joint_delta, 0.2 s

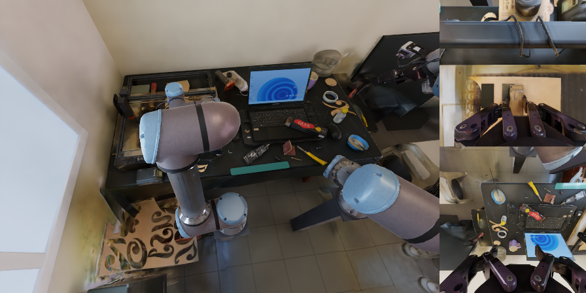R joints 44 -127 111 -94 -70 -40, 370 -360 414, 48 1 -88, 1 100 2, 88. L joints 96 -73 115 -132 -90 7, 495 493 44, 0 0 -100, 0 100 0, 33. Camera -154 377 952, 50 -7 -87, -12 -99 1

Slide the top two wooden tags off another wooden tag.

L525512486504500525468
